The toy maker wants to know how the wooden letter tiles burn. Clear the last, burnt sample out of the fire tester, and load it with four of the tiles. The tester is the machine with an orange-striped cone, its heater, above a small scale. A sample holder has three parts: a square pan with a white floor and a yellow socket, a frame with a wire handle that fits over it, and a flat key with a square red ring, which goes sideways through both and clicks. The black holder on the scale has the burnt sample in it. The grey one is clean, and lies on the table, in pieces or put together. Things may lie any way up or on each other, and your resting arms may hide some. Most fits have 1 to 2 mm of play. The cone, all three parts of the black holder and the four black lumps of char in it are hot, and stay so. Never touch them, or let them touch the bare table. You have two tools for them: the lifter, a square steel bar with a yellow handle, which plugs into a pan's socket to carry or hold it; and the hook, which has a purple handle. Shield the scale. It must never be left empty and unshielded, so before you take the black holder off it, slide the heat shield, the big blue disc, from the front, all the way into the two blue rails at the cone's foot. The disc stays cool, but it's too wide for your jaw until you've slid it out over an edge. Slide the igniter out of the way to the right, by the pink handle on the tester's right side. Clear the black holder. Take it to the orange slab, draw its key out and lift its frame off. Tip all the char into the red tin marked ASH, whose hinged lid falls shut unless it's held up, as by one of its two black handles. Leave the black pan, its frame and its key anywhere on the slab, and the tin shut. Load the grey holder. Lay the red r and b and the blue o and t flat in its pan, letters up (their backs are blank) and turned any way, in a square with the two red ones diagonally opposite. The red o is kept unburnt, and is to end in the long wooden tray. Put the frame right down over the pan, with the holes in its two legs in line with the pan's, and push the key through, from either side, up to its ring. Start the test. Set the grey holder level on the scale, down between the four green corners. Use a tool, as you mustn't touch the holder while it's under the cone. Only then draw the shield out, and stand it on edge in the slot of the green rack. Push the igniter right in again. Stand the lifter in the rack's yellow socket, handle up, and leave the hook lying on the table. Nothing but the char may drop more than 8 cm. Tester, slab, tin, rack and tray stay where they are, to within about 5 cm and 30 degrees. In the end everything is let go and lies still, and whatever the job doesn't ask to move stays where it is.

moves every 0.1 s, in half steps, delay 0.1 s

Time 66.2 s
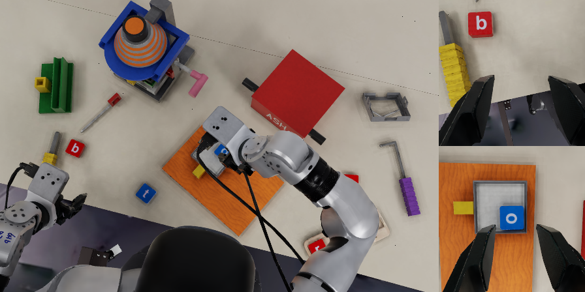C576 R501713300466589529565501576039e546669264 L428718283524582552590502455051e410667221

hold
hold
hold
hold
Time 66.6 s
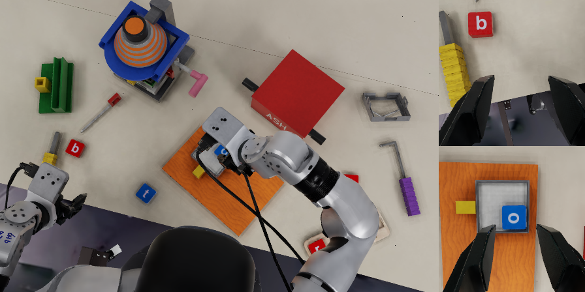C576 R500713300465590528565501576039e546669264 L428718283524582552590502455051e410667222

L493490528494496503500
L486480555485494505500
L480478558483492506500
L476484549481488505500
L478488545482488503500
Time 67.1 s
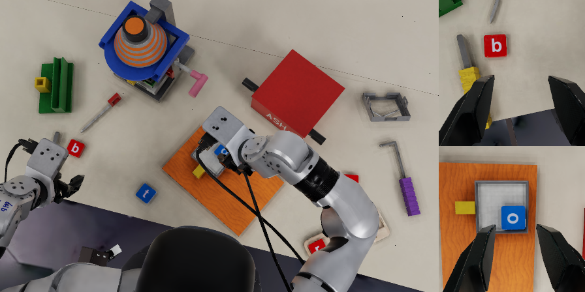C576 R501713300466590528565501576039e546669264 L427715293521586547590502456051e408666233

L481488544484488504500
L482494534485490503500
L488498516490492501500
L491512507495496501500
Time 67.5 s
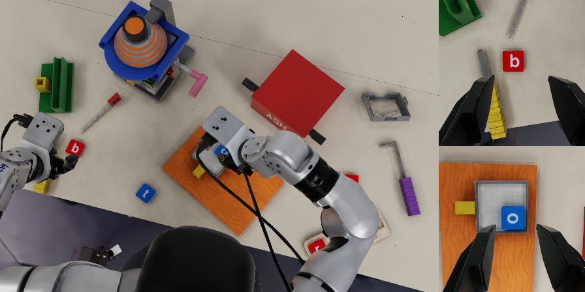C576 R501713300466590528565501576039e546669264 L424713300516590541592501460051e407663244

L499518506
L499518513
L497514512
L493514512502498501500
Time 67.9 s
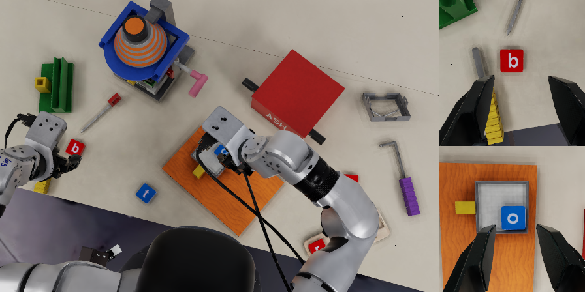C576 R500713300465590528565501576039e546669264 L425716300518591538592499461051e408664246

L495512513
L496512514
L496508511
L496502511
